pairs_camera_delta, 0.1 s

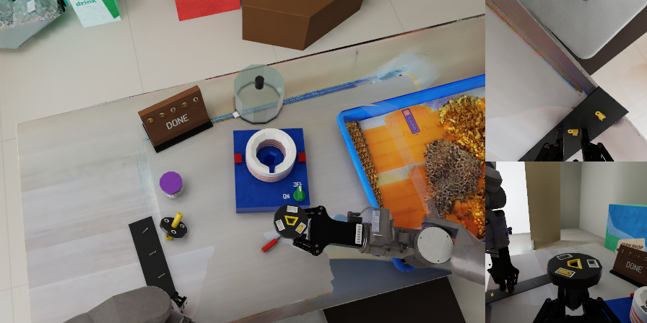R 83 121 834, -99 -13 4, 14 -92 35, 20. L -142 315 913, -3 34 94, -46 83 -32, 21. Camera 985, 0 -36 -93

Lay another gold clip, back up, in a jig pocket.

R: position x=+0 y=+0 z=+0 grip=-20 | L: position x=+0 y=+4 z=+4 rotation rx=-0.2 ry=+0.0 rz=+0.1 grip=+1
